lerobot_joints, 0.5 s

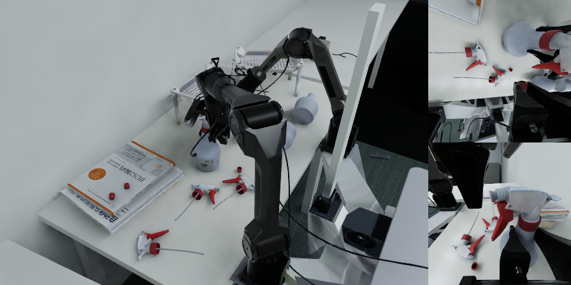R joints 15 121 -61 -86 -67 35, 342 -1 121, 6 96 -28, 100 -6 1, 35. L joints -36 100 -81 -14 69 -42, 258 39 169, -3 -23 -97, 16 -96 22, 15. Camera -174 795 834, 41 -67 -62, -85 -52 0
{"right_j1.pos": 14.8, "right_j2.pos": 121.0, "right_j3.pos": -60.7, "right_j4.pos": -85.9, "right_j5.pos": -66.6, "right_j6.pos": 35.3, "right_grip.pos": 36, "left_j1.pos": -35.9, "left_j2.pos": 99.9, "left_j3.pos": -81.4, "left_j4.pos": -13.8, "left_j5.pos": 69.3, "left_j6.pos": -41.9, "left_grip.pos": 15}

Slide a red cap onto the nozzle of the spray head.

{"right_j1.pos": 14.8, "right_j2.pos": 121.0, "right_j3.pos": -60.7, "right_j4.pos": -85.8, "right_j5.pos": -66.6, "right_j6.pos": 35.3, "right_grip.pos": 0, "left_j1.pos": -38.9, "left_j2.pos": 100.2, "left_j3.pos": -87.4, "left_j4.pos": -20.0, "left_j5.pos": 65.5, "left_j6.pos": -53.3, "left_grip.pos": 7}
